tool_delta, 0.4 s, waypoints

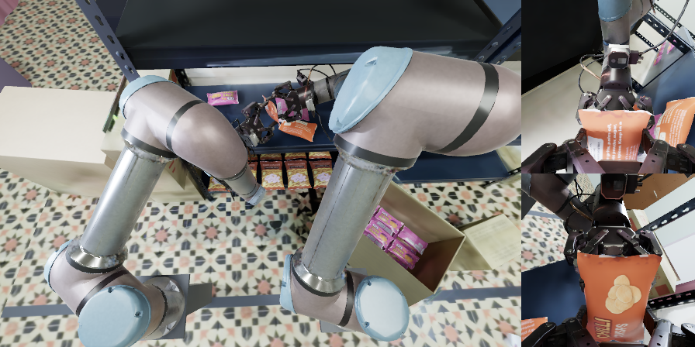R 47 653 580, -89 45 -1, -41 -80 45, 74. L 47 632 545, 70 -2 71, 47 77 -44, 75. Camera 747, 1 90 43, 100 -1 0

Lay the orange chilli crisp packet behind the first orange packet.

R501500503500500501460 L500500500500500500459
